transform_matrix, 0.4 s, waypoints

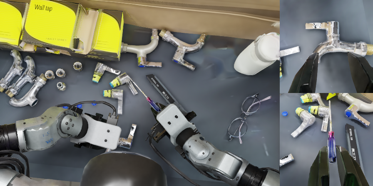R 225 -35 52, 59 62 -52, 73 -68 1, 10. L 145 78 62, -10 -49 -87, -98 18 1, 38. Camera 121 -4 943, 15 2 -99, 11 -99 0
right matrix: 0.354 0.729 0.586 0.225 0.383 -0.685 0.620 -0.035 0.853 0.005 -0.521 0.052; gripper: 0.010
left matrix: -0.149 -0.984 -0.097 0.145 -0.853 0.178 -0.491 0.078 0.500 0.009 -0.866 0.062; gripper: 0.038

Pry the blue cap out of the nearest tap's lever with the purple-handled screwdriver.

right matrix: 0.217 0.906 0.363 0.209 0.466 -0.423 0.777 -0.064 0.858 0.000 -0.514 0.055; gripper: 0.000
left matrix: -0.129 -0.990 -0.060 0.136 -0.931 0.141 -0.337 0.046 0.343 0.012 -0.939 0.034; gripper: 0.039
